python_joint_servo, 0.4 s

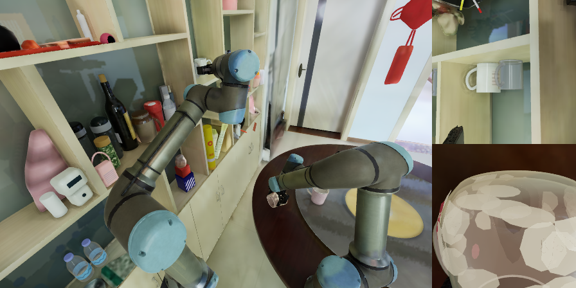R joints -66 -108 -121 -43 112 -96, 452 -141 38, -18 32 -93, -86 -51 -1, 84. L joints -120 -80 -72 -46 146 -14, 431 159 828, 87 46 -17, -47 89 0, 87. Camera -338 -2 977, 82 19 -55, 17 -98 -9
right.servo_j([-1.155, -1.880, -2.112, -0.757, 1.956, -1.678])
right.gripper.move(0.084)
left.servo_j([-2.098, -1.398, -1.262, -0.794, 2.551, -0.243])
left.gripper.move(0.087)

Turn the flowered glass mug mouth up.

right.servo_j([-1.149, -1.853, -2.108, -0.784, 1.946, -1.670])
right.gripper.move(0.088)
left.gripper.move(0.088)
